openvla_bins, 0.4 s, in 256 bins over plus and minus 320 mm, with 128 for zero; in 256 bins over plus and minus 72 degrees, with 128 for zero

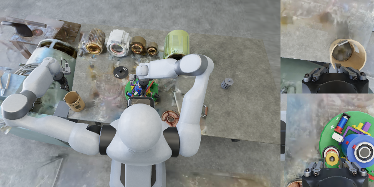R 23 3 1273, 0 45 89, 2 -89 45, 37. L -527 -26 1259, -2 46 89, 21 87 -45, 16. Camera 1291, 1 -46 -89

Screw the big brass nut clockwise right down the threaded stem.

128 128 127 128 127 126 141 128 128 128 128 128 128 46
